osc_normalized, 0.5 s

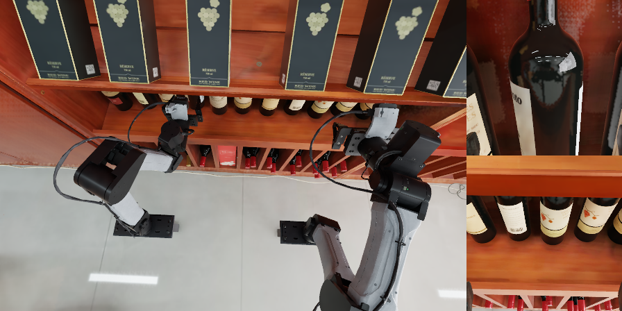R 277 -338 305, 84 3 -55, 3 -100 -1, 98. L 435 170 158, 100 -4 0, -4 -100 0, 88. Camera -10 -14 837, 33 0 -94, 5 -100 1

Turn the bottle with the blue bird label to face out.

[0.000, 0.000, 0.000, 0.000, 0.000, 0.000, -1.00, 0.318, -0.015, 0.017, -0.003, 0.001, -0.014, -0.80]
